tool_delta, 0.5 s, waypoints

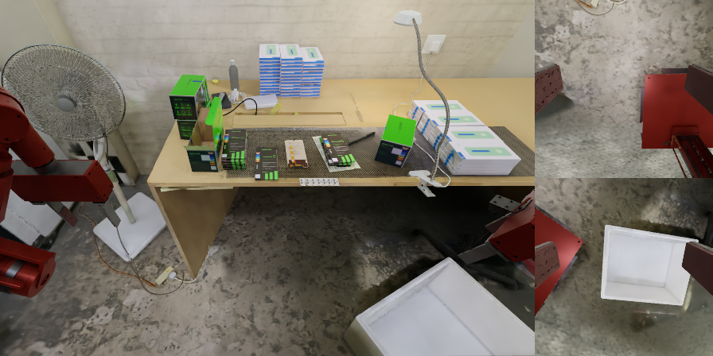R 413 441 261, -5 98 21, 81 -9 58, 94. L -403 481 345, 0 100 1, 100 0 -2, 94. Base. Head 0 45. Camera 609, -1 71 71, 100 1 0

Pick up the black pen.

R500500500 L500500500500500500500 B525499502
